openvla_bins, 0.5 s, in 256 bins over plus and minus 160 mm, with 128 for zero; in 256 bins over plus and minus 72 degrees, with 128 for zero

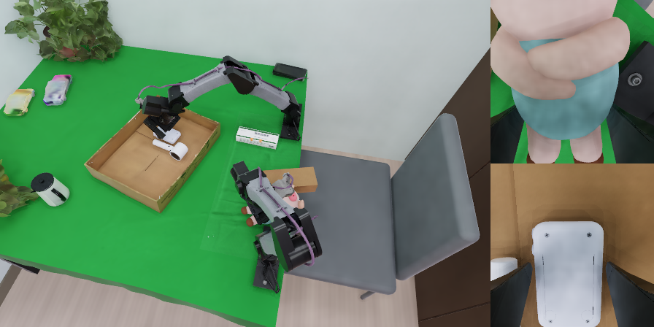R -348 -141 1351, -51 20 84, 49 -73 47, 72. L 58 169 1119, 40 34 85, 40 77 -50, 77. Camera 1093, 0 -54 -84

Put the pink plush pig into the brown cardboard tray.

171 105 74 122 117 123 211 126 103 94 138 124 130 161
